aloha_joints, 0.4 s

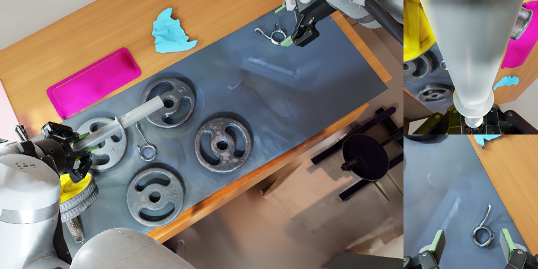R joints -9 41 -2 -93 46 134 -107, 729 -336 96, 25 48 -84, 91 -42 3, 83. L joints 139 -43 -125 -99 -75 110 -44, 694 229 171, 18 -52 -84, 98 1 20, 28. Camera 390 119 1005, 22 -14 -97, -53 -85 0
[2.423, -0.747, -2.185, -1.723, -1.316, 1.920, -0.763, 0.32, -0.149, 0.712, -0.027, -1.615, 0.810, 2.334, -1.870, 0.95]

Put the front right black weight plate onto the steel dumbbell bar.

[2.423, -0.747, -2.185, -1.723, -1.316, 1.920, -0.763, 0.00, -0.112, 0.667, -0.006, -1.594, 0.631, 2.134, -1.998, 0.96]
